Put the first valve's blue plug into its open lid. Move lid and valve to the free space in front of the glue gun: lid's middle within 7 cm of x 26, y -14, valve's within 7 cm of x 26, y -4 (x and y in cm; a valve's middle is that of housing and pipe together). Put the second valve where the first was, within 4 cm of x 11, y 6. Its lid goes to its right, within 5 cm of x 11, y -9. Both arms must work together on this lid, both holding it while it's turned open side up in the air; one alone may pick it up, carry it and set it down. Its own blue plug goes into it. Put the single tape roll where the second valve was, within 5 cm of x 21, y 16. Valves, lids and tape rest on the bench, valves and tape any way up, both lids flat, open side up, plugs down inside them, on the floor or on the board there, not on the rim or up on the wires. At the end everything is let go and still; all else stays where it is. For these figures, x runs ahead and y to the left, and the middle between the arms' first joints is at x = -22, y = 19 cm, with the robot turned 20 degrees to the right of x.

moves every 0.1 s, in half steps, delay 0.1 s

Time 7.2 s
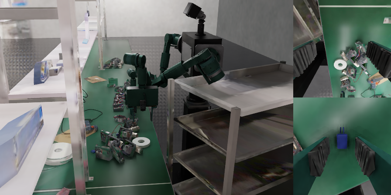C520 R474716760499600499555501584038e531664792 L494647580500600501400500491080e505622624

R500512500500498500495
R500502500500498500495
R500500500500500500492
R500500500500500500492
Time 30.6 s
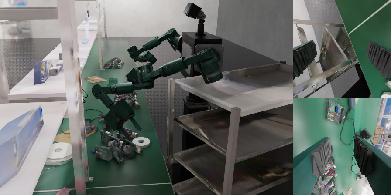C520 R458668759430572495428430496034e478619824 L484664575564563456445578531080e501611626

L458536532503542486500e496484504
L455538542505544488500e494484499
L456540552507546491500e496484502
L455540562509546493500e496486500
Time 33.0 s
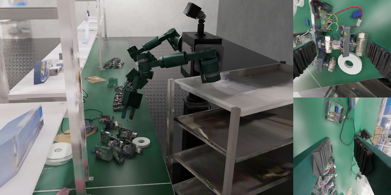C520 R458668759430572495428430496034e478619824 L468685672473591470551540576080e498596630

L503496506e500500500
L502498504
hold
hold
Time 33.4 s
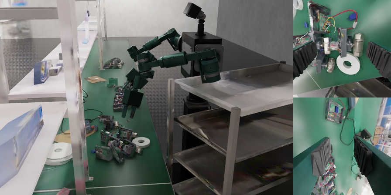C520 R458668759430572495428430496034e478619824 L468684673472592471552539575080e498597629

hold
L498514498502500500492
L493530493502500500492
L485554486500500500479e511558491
L482574484500500500481e517576490
L486572482500500500485
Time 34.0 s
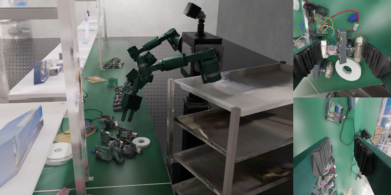C520 R458668759430572495428430496034e478619824 L466692672472592472552539576061e499603628

L486560484500500500492
L489546487
L491534489e515538495
L496518496500500500460e511530495
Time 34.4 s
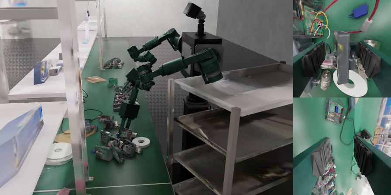C520 R458668759430572495428430496034e478619824 L462704668472592472552539576051e501611627

L502506500500500500460
L500500500500500500460
L500500500500500500470
L500500502500500500476
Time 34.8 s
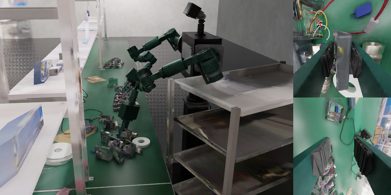C520 R458668759430572495428430496034e478619824 L462706667471591472552540576024e502615626

L502500502500500498476
L500500500500500498476
L507494509
L514488520
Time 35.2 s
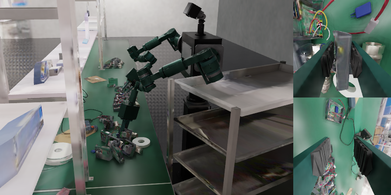C520 R458668759430572495428430496034e478619824 L462705667472592471552540576024e503614627

L516478524
L516470524e507504511
L512456519e504502504
L510446515
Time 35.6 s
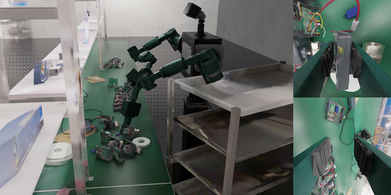C520 R458668759430572495428430496034e478619824 L466701672473592472552539576024e503614629

L507452513
L505462509
L504480504e502506498
L500494502e504514498
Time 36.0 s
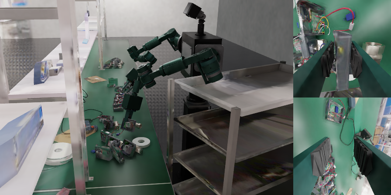C520 R458668759430572495428430496034e478619824 L467691675472592472552539576024e503611630

hold
hold
hold
L501500506500508500490
L505500515500516500490
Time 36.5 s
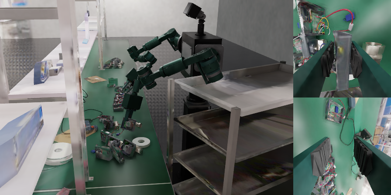C520 R458668759430572495428430496034e478619824 L468691675472592472554539575024e503613630

L515500534500532502490
L521502550500546502490e510520503
L531506568500552500490e518524516
L540508581500552500490
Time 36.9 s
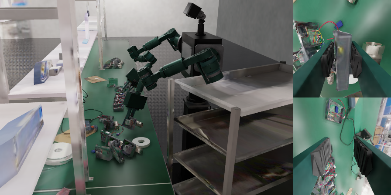C520 R458668759430572495428430496034e478619824 L472692685464592482574540554024e505615632

L543512587500552500490
L545518585500552500490
L530536555500530500490
L515554528500508500490e530534519
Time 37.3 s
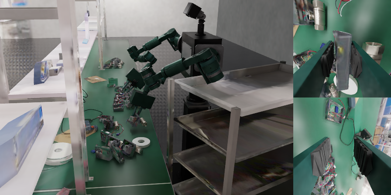C520 R458668759430572495428430496034e478619824 L480695701461592495588539528024e508617637

L509546511e523530510
L504534502
L500522502
L500518500
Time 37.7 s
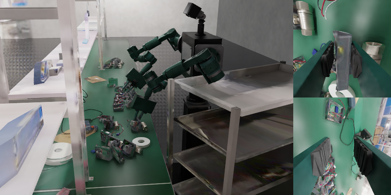C520 R458668759430572495428430496034e478619824 L481704703461592496588539526024e513622639

L500510500
hold
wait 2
L500500500500500500522
L500500500500500500522
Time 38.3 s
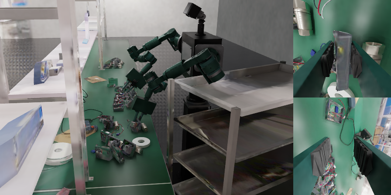C520 R458668759430572495428430496034e478619824 L481706703460592496588539526026e513622639

L500500500500500500518
L500500500500500500507
hold
hold
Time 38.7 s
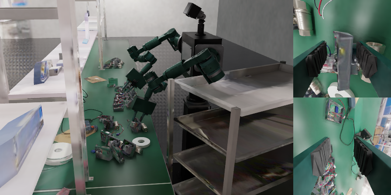C520 R458668759430572495428430496034e478619824 L481706703460592496588539526045e513622639

hold
L506486501
L514472501
L513438493
L512408485
L483408466
